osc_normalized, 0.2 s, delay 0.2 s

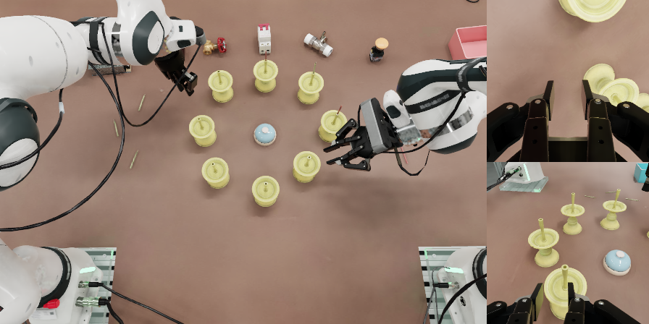R 287 -166 143, -12 77 -62, 99 14 -2, 31. L 501 221 122, -15 -15 -98, -58 -79 21, 31. Camera -36 21 1051, 32 4 -95, 0 -100 -4

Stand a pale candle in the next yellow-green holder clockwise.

[0.002, -0.001, 0.001, 0.005, -0.001, -0.004, 0.29, 0.071, 0.277, -0.085, 0.163, 0.125, 0.154, 0.28]
